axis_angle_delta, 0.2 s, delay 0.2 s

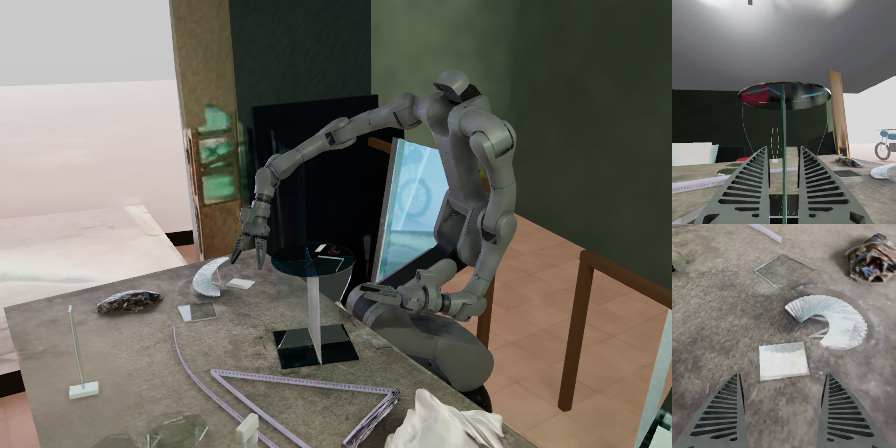R 633 -325 62, 36 35 -87, 69 -72 0, 111. L 378 225 164, 96 -9 27, -9 -100 -1, 39. Camera 1006 1690 959, -32 -88 -34, -94 34 0

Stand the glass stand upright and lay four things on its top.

right position: 0.2 0.0 -0.9; rotation: 0.27 0.35 0.90 0.3; gripper: 11.2
left position: 0.0 0.0 0.0; rotation: -0.41 -0.38 0.83 0.1; gripper: 4.0
